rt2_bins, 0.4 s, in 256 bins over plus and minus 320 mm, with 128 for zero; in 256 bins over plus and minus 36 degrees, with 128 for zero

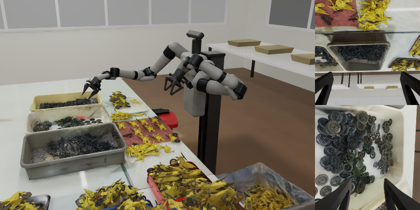R 691 -143 231, 66 23 -72, 75 -9 66, 44. L 274 252 337, 56 2 -83, 0 100 2, 89. Camera 854 1709 825, -31 -89 -34, -94 33 0

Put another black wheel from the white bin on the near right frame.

0 132 105 109 165 157 46 126 128 128 128 128 128 128 2
